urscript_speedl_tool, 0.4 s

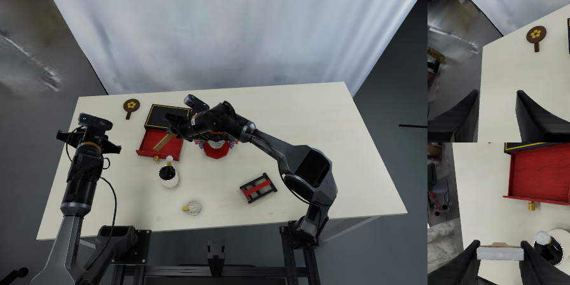R -137 662 450, -66 71 26, 71 70 -7, 33. L -378 610 414, -38 49 78, 82 57 4, 31. Camera 934, -1 85 53, 100 1 0

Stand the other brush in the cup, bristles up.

speedl(in_tool([-0.053, 0.008, 0.034, -0.14, -0.06, -0.68]), a=5) # right
rq_move(201) # right
speedl(in_tool([-0.003, -0.001, 0.000, 0.00, 0.00, 0.00]), a=5) # left
rq_move(175) # left
